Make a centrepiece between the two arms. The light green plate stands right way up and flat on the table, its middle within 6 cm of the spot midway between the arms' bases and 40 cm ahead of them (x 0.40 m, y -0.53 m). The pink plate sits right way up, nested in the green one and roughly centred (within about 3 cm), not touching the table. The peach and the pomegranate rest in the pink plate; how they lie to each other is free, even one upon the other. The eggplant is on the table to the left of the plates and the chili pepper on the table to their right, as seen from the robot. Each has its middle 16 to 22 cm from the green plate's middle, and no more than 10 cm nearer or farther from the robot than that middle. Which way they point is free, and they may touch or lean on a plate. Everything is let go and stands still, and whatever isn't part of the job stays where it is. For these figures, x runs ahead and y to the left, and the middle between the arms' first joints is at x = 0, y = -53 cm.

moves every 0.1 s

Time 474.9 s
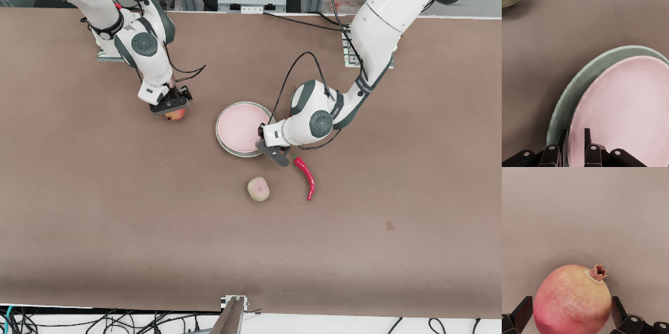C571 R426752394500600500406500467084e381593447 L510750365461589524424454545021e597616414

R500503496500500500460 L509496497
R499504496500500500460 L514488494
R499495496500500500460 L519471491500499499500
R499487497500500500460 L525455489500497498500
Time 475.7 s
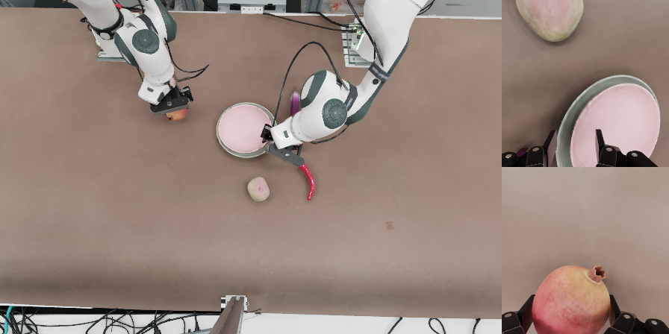C571 R431744390500600499404500472079e379592449 L515735356462591514412460525049e600607422

R565466476501524500490 L544485495498464486506
R576479474502529500490 L545492493498463486500
R577492472503530500490 L545495491498462486500
R576504470504530500490 L544495490498462486500
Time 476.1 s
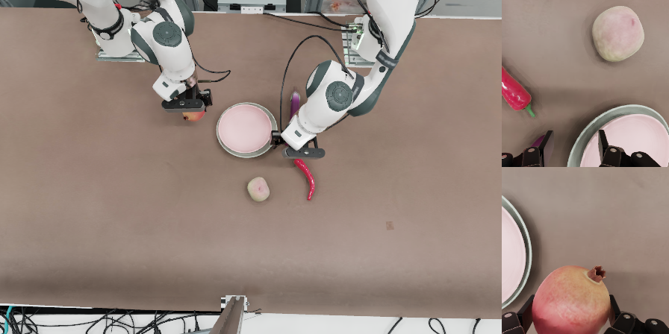C571 R451734383501600497400501500079e383593448 L525733351473596501404473489052e600603428

R570512469504528501490 L544494488498462487500
R565514470504525501490 L544493488498462487500
R557512472504521502490 L544493488498466489500
R551509474503517502490 L543494488499469490500
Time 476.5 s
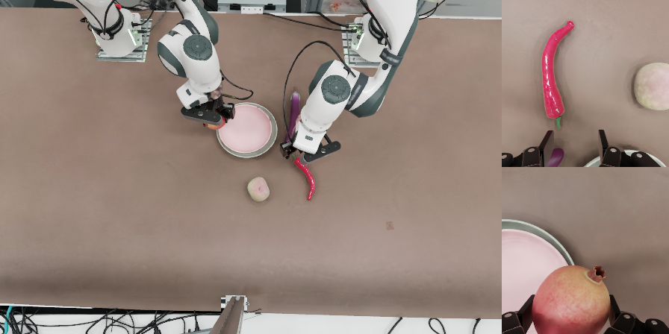C571 R469735376501600498403502525079e393601440 L535733344487599491413484454052e598602431

R542506478503513502490 L538494492499480493500
R537505481503510501490 L533494495500488496500
R528504486502506501490 L524494501501495498500
R522504489502503501490 L518494505501498498500
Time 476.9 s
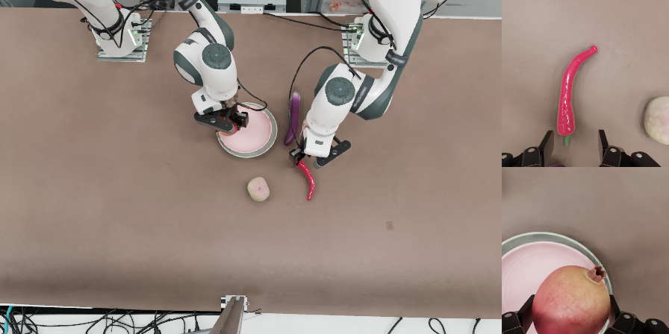C571 R479736371501600498406502534079e400606435 L541733340492599488419486443052e598602431

R514504494503502501490 L513494508
R508504497503501502490 L512494509
R504504499503501502490 L511494509
R503504500 L511494509
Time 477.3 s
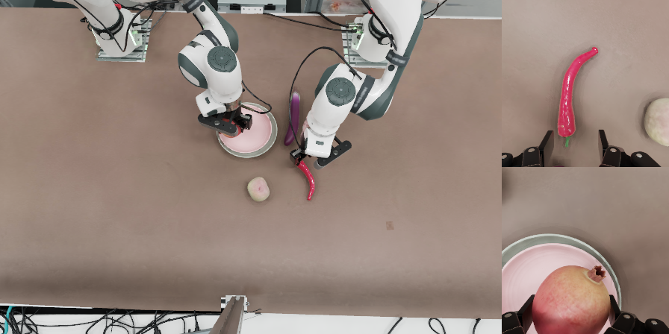C571 R482736369501600498406501535079e401608434 L542733340492599488419486443052e598602431

R502504501 L511494509
R502504501 L511494509
R502504501 L511494509
R502504501 L511494509
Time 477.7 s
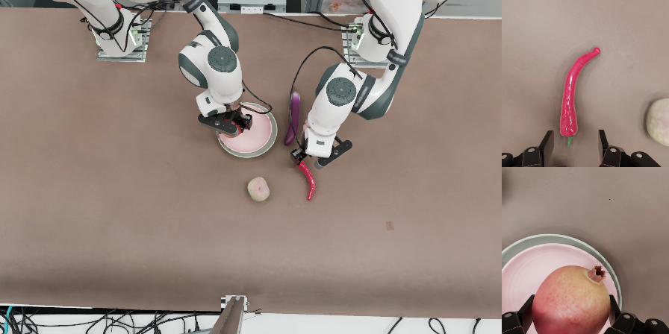C571 R482736369501600498406501535079e401608434 L543733341492599489419487443052e598602431

R502504501 L509495508
R502504501 L506496506
R502504501 L503498505
R502503500 L502500503
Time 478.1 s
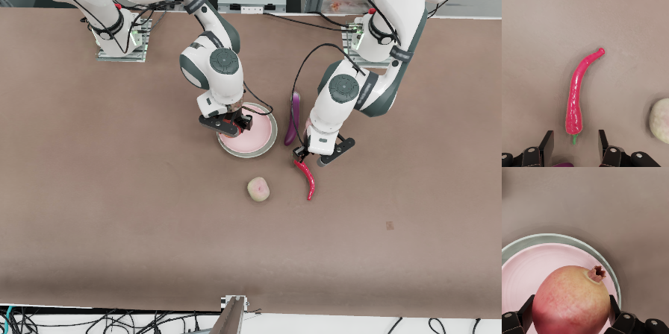C571 R482736369499600500406500535079e402609434 L544732342493599489419488443052e599600433

R502502500 L502501503
L502501502
L502501502
R500499502 L502500502
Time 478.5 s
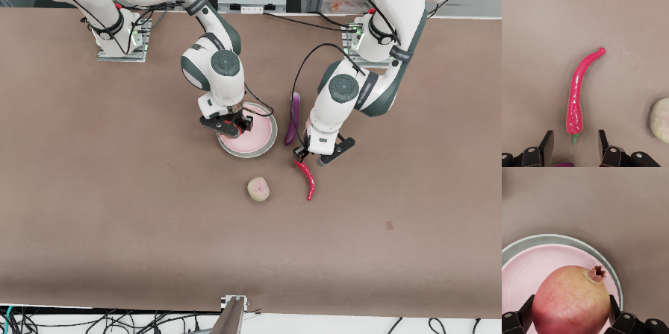C571 R482737369499600500407499535079e403609433 L544732342493599489419488442052e599601433

R500499502 L501500502
R500499502 L501500502
R500499502 L501500502
R500499502 L502500501
R500499502 L502500501
R500499502 L502500501
R500499502
R501499502
R501505502 L500508499
R501512502 L500516497
R502521502 L501529493501501501500
R502529502 L501541488
R504531501 L501551484
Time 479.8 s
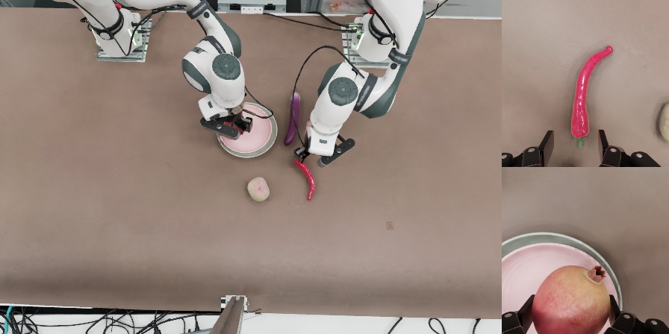C571 R481741370498600501406498535079e404611432 L546736343494599490419490442052e598602431

R504530499 L501556481
R504523498 L499553481500501503500
R504517498 L496547481500501504500
R505510497 L493536481500501504500
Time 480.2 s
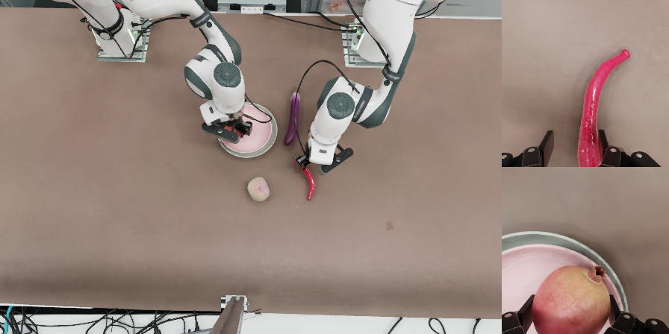C571 R481748370498600502407497535079e406614430 L549749341496599490418491443052e595607425

R505505497 L490529483500501504500
R505502497498500498514 L489520486501500505500
R504503498499500498510 L488514488501500505500
R504503498499500498510 L488511489501500505460
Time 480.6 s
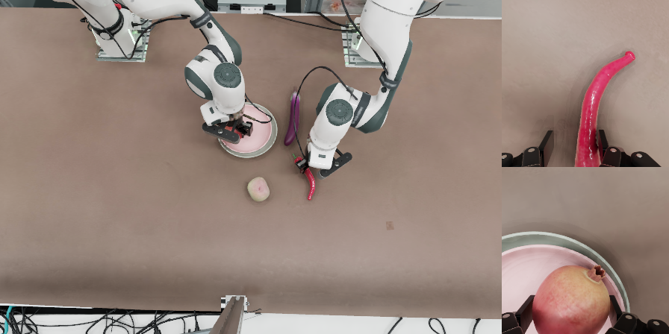C571 R481749370498600501406498535085e406614430 L550753340495599490418491443052e594610422

R503504498499500498508 L489510490500500504460
R503494498 L489510490500500504460
R503485498 L489511491500500504464
R503468498 L489511491500500504475
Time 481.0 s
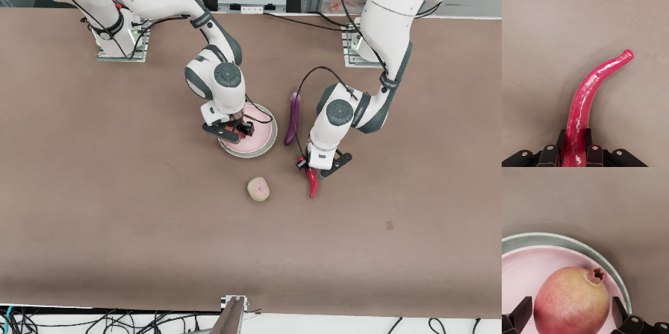C571 R482747369499600501407499535089e406614431 L550753339495599490418491443024e594610422

R501453500 L489511491500500504476
R489437503 L489501491500500504477
R477426505 L489491491500500504477
R451435507500498499500 L489473493501500504490
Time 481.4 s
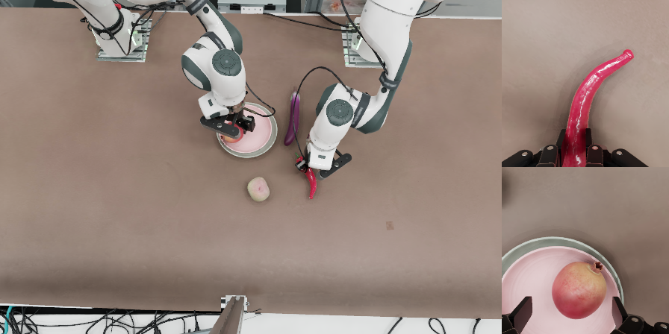C571 R482732367499600500407499536089e401608434 L548752338494599489418489443024e594610423

R427448509501497499500 L489457496501500503490
R407467511501496499500 L477440506502502503490
R397479514501496499500 L466429515502504502490
R397484515501496498500 L445438527502506502490
